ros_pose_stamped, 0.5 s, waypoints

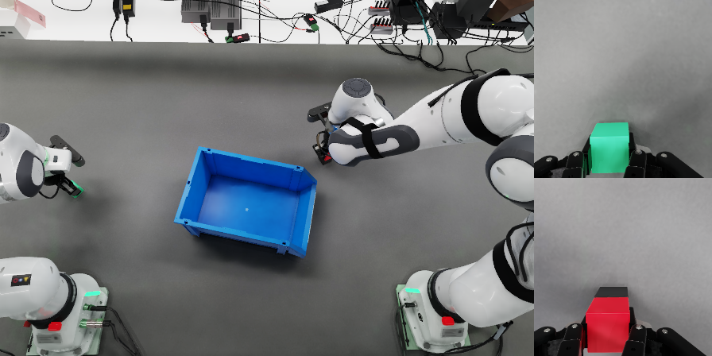R 455 -244 50, 1 0 -100, 42 -91 0, 37. L 339 600 23, 0 0 -100, -63 -77 0, 37. Camera -58 -3 1037, 39 -3 -92, -1 -100 3
right_pose: {position: {x: 0.4551, y: -0.2443, z: 0.0498}, orientation: {x: -0.977, y: -0.213, z: -0.003, w: 0.000}}
right_gripper: {position: 0.0369}
left_pose: {position: {x: 0.3389, y: 0.5998, z: 0.0228}, orientation: {x: -0.942, y: 0.336, z: -0.001, w: 0.002}}
left_gripper: {position: 0.0371}

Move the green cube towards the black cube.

right_pose: {position: {x: 0.4539, y: -0.2450, z: 0.0484}, orientation: {x: -0.977, y: -0.213, z: 0.001, w: 0.001}}
right_gripper: {position: 0.0736}
left_pose: {position: {x: 0.3378, y: 0.5998, z: 0.0209}, orientation: {x: -0.943, y: 0.332, z: 0.001, w: 0.001}}
left_gripper: {position: 0.0000}
